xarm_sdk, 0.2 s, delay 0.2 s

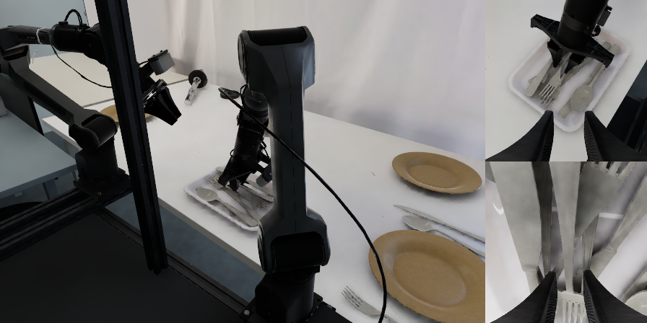R 210 10 36, 8 32 -94, -99 -11 -12, 21. L 114 128 219, 39 -56 -74, -82 -57 0, 25. Camera -320 -487 510, 65 58 -49, 67 -74 0
right.set_servo_cartesian([210.0, 10.0, 35.7, -172.6, 17.8, -81.5])
right.set_gripper_position(181)
left.set_servo_cartesian([114.4, 127.5, 218.7, -179.7, -42.7, -55.7])
left.set_gripper_position(212)

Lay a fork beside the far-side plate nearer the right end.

right.set_servo_cartesian([210.6, 10.3, 35.7, -172.4, 17.8, -81.0])
right.set_gripper_position(0)
left.set_servo_cartesian([114.2, 127.6, 218.5, -179.7, -42.6, -55.7])
left.set_gripper_position(210)
